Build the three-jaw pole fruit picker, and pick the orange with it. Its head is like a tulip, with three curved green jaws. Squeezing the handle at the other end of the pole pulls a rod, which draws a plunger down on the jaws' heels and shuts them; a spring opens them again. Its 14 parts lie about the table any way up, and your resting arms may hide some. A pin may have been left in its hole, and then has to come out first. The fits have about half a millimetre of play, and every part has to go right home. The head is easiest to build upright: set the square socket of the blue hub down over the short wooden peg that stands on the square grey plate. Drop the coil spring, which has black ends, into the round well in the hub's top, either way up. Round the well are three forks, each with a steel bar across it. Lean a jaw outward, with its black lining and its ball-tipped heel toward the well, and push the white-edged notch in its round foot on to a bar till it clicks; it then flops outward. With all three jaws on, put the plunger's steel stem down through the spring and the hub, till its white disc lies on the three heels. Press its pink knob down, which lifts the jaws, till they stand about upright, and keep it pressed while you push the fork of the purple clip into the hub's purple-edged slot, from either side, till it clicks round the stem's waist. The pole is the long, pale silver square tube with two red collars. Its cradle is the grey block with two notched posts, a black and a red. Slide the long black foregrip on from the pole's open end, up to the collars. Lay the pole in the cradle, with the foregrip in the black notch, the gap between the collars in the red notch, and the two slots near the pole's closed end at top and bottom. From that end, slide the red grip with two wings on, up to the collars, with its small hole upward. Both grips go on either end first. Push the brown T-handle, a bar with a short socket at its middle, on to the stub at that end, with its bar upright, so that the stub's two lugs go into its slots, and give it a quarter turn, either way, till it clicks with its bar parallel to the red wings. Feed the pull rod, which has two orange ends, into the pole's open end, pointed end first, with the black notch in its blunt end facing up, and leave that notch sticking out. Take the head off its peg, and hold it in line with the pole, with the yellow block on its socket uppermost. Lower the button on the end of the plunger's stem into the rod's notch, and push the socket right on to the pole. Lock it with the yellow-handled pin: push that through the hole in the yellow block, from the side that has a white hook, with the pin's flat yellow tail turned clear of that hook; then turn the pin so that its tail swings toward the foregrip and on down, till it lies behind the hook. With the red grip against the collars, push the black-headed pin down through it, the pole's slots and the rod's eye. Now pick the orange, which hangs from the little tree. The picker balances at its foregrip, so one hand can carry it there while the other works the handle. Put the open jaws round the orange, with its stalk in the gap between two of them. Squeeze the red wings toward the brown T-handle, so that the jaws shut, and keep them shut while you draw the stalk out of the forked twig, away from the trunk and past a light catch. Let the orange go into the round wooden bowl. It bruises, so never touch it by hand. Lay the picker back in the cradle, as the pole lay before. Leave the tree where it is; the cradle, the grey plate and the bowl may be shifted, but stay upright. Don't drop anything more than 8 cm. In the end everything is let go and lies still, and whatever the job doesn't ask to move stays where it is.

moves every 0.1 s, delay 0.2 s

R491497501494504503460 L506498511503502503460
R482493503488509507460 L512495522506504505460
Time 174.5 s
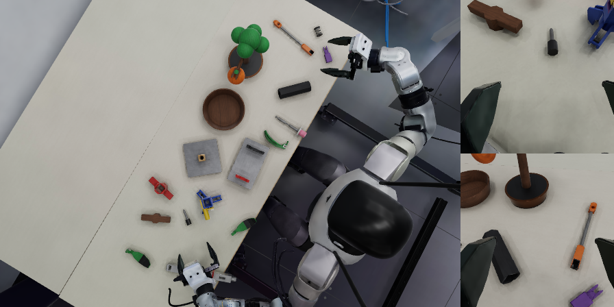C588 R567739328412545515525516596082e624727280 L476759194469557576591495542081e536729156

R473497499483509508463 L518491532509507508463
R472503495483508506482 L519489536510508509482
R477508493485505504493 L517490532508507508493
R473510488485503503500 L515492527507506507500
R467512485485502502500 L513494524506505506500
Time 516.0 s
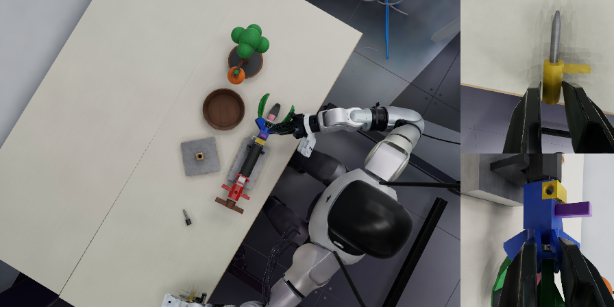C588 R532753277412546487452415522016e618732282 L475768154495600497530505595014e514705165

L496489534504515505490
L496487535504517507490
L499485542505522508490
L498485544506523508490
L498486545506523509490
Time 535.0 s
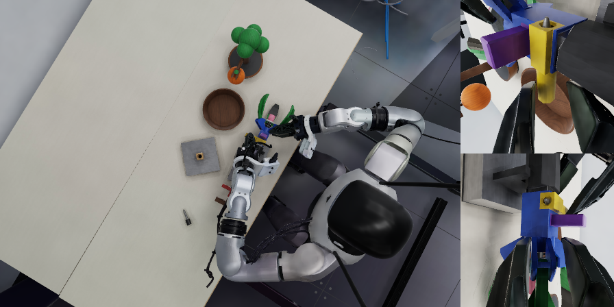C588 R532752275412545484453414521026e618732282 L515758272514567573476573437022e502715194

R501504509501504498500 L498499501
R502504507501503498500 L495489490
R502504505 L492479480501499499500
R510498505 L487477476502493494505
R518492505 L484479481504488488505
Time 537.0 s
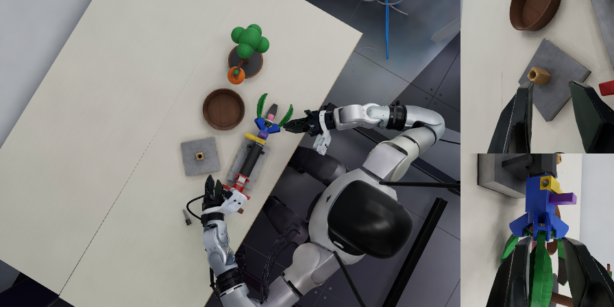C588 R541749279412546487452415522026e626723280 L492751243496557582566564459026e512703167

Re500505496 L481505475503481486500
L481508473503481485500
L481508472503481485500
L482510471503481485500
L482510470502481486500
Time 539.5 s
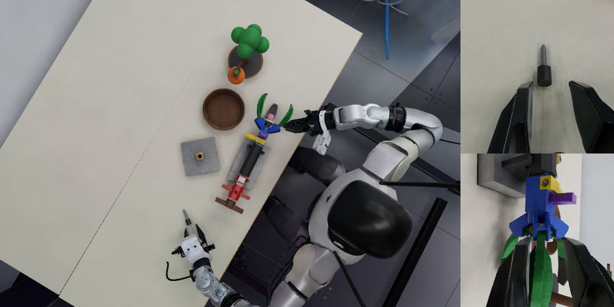C588 R541749279412546487452415522026e626726278 L474766208469560574591496541026e517705162

L498501494
L498501495
L499501497
L499500498
hold
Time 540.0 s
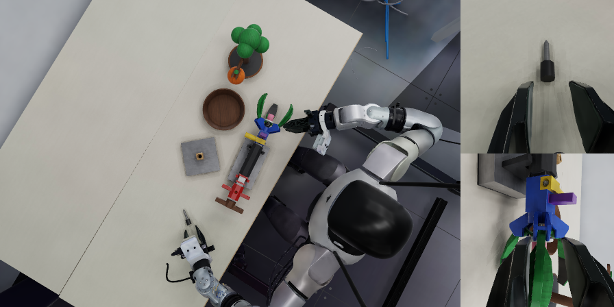C588 R541749279412546487452415522026e626726278 L473767207469561573591497542026e517705162

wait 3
L498504505502500502500
L496508508503500503500
L494509509504500504500
L495505505502501503500
L496504505
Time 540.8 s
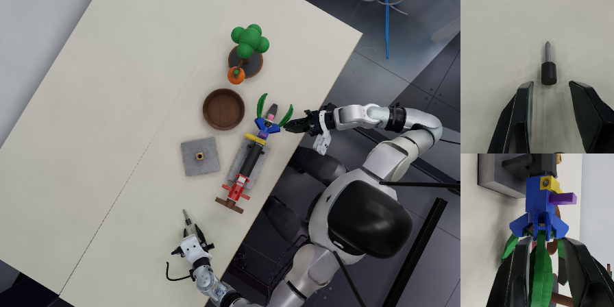C588 R541749279412546487452415522026e626726278 L473769209467559574590497543026e516707162

L497504505
L497505508
L497505507
L497505507500500501500
L497504506
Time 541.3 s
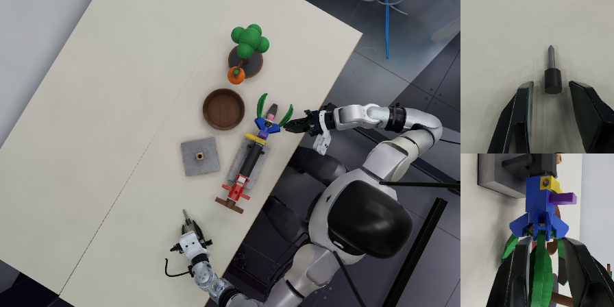C588 R541749279412546487452415522026e626726278 L471771211467557575591498542026e515711163

L498503504
L499501502
L500501501500501501479
L501501502500501500480
L501501502500501500490
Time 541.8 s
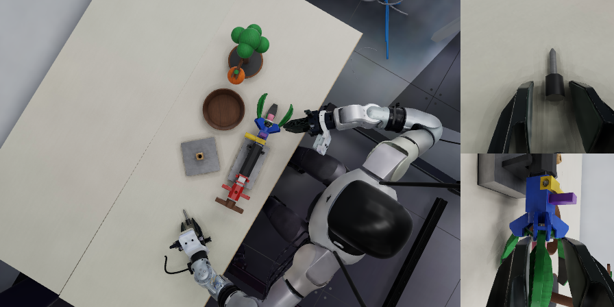C588 R541749279412546487452415522026e626726278 L470772212466557575590498543021e515712164

L501501502500501500493
L501501501500501500493
L501501501500500500493
hold
hold
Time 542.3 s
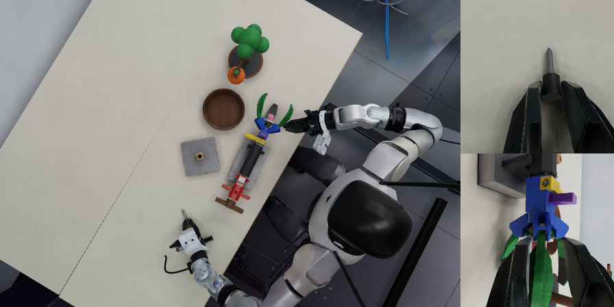C588 R541749279412546487452415522026e626726278 L470772212466556575591499542013e515712164

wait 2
R492493490497497497540 L502487501500501500490
R484485480494494493540 L504473503501503501490
R486487479493495494530 L503475505502503501490
R487492475490495492511 L504476512504506504490
R484494472489494490500 L506477515505510507490
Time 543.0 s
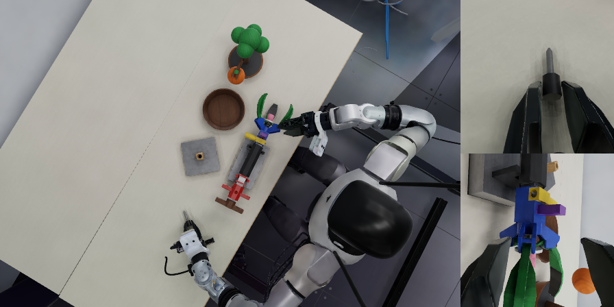C588 R537745276414548483449417522062e622728282 L472768212467558575591499540013e515709163

R481491469489492490500 L508475516505513509490
R483497467488492488500 L508475516506514509490
R482500466487492487500 L508476515505515510490
R484501469488493488500 L507479513505513510490
R484506470489492487500e453512499 L507479512505514510490
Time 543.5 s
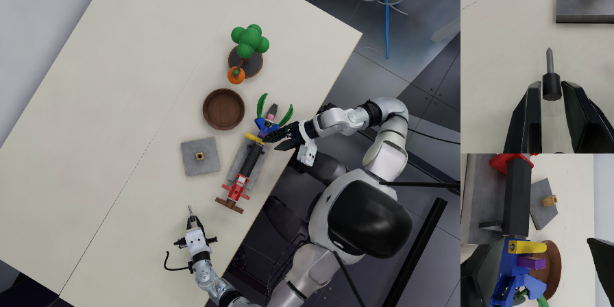C588 R528740265422554468438426527068e606733289 L476761216476552582596504526013e516706162

R481509470489492486500e453510494 L508479512505515510490
R481508474491493488500 L507481511505513510490
R481512475492493488500 L506480512505514511490
R480514472491492488500 L509478513506517512490
R485510480494495491500 L505482510504513510490
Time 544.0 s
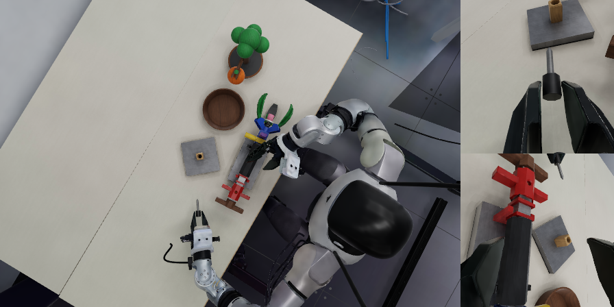C588 R519740251436557449424441529068e585737289 L481755221488545588599514506013e516705163

R494507491498498495500 L506483509504513511490
R499503499 L508482511505515512490
L510479513506519514490
R499499499 L510479512505519515490
R499498499 L510480511505519516490
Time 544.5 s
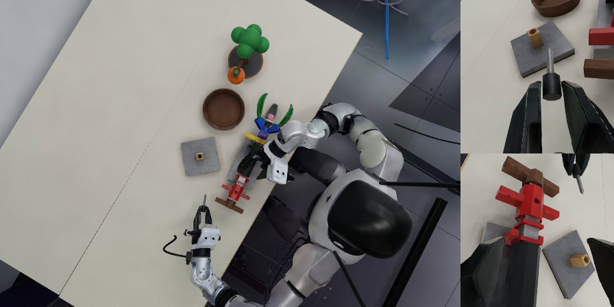C588 R514743246444560442418451529068e578738287 L486750224503540592595528485013e515706164

R499498499 L511481511505519516490
L510481511505519516490
L510482509504519516490
L509483509504518516490
L509484508504518516490
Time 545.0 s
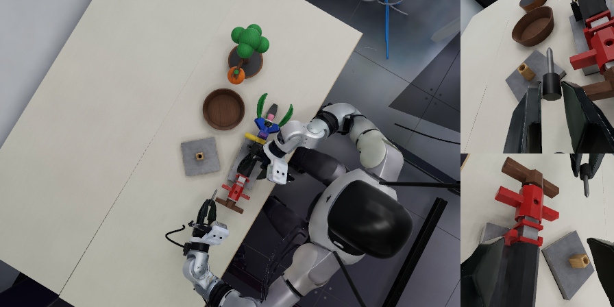C588 R514743246444559442418451529068e577738287 L491745228522537590579548461013e512708167

L509484508504518516490
L509485507504518517490
L509486507504517517490
L509487507503517518490
L508487507503517518490
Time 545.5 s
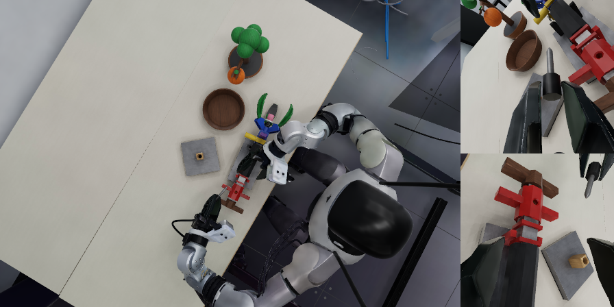C588 R514743246444559442418450529068e577738287 L495741231538541583553564444013e509710171

L508487506503517518490
L508488505503516518490
L508489505502516518490
L508490505502516519490e496502507
L508490506502516519490e496502507
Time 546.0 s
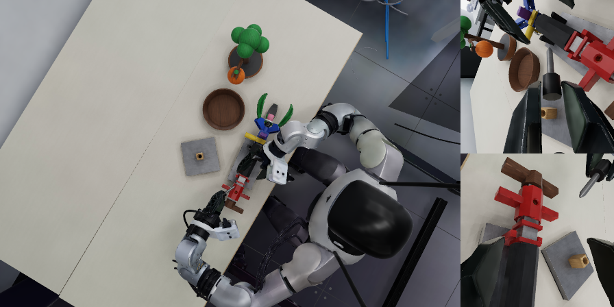C588 R514743246444559442418450529068e577738287 L498738232546551573520574436013e507709174

L508489505503516520490
L507489505503516520490
L508491504502516520490
L508492504502515520490
L508492504502515521490
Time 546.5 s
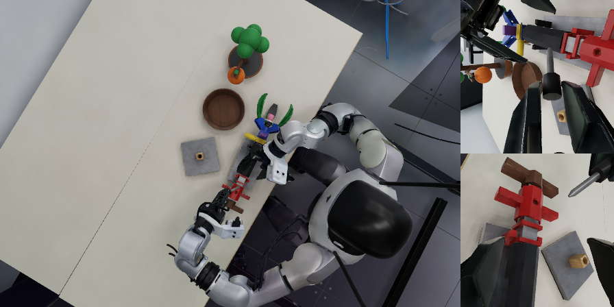C588 R514743246444559442418450529068e577738287 L500737234546563562485574435013e505709177

L507492504502514521490
L507492504502514521490
L507493504501514521490
L506494504501513522490
L506495503501513522490
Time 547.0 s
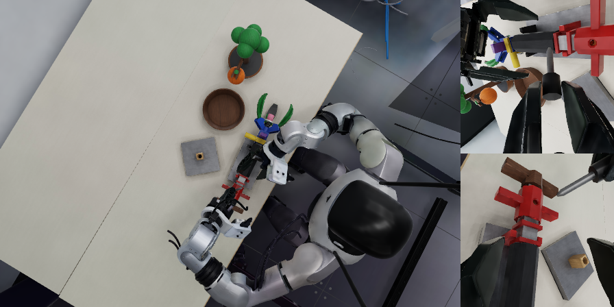C588 R514743246444559442418450529068e577738287 L502736234537577553452564441013e505708179

L504495502502508515490
L502495502502504508490
L501495502502502503490
L501495502
L501495502
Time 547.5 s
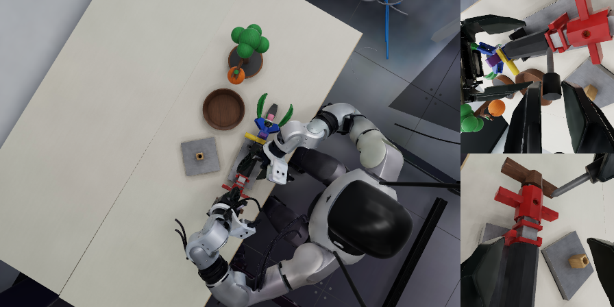C588 R514743246444559442418450529068e577738287 L503736235526584548432551448013e504707179

L501495502
L501496501
L501497501
L501498501
hold
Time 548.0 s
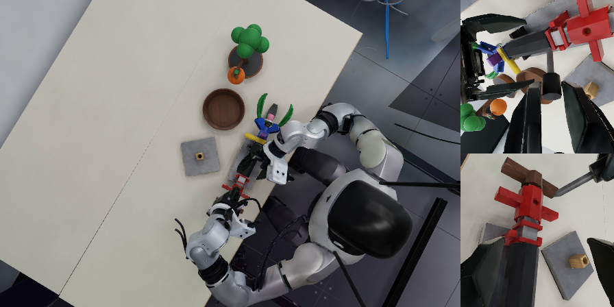C588 R514743246444559442418450529068e577738287 L503735235525584549431551449013e504707179

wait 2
L502500500500503507490
L503501500499506515490
L503503499498508521490
L502505498498508522490
L502506498499507522490
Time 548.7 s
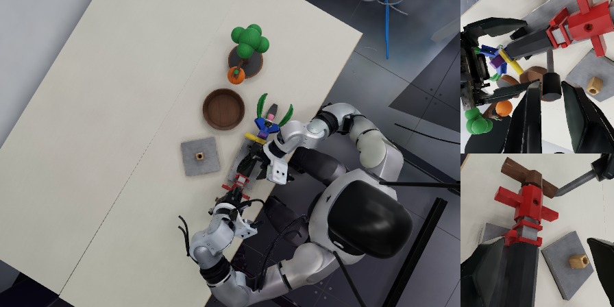C588 R514743246444559442418450529068e577738287 L503734236520585548423544453013e504707179

L501506497499506523490
L500507496499506523490e503498493
L499509495499506524490e504498491
L497512495499503517490
L498511498499501510490
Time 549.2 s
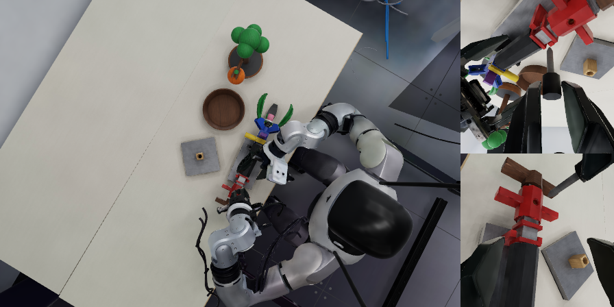C588 R514743246444559442418450529068e577738287 L504735235496588546408515463013e505708178

L497510499500500506490
L497510498500500505490
L497510498500500505490
L497509498499500505490
L498507498499500503490
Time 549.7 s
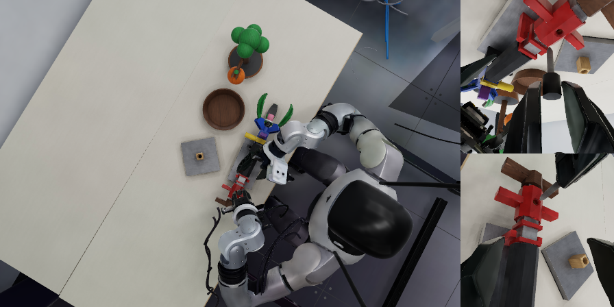C588 R514743246444559442418450529068e577738287 L504739234486587547406503466013e506711176

L497505498
L498503499
L498502499e501496497
L498502499e501496497
L498503498
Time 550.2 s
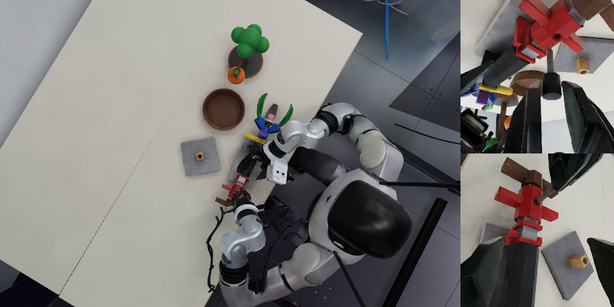C588 R514743246444559442418450529068e577738287 L504740234484587547405500467013e507712176

L500503499
L500502499
hold
hold
hold
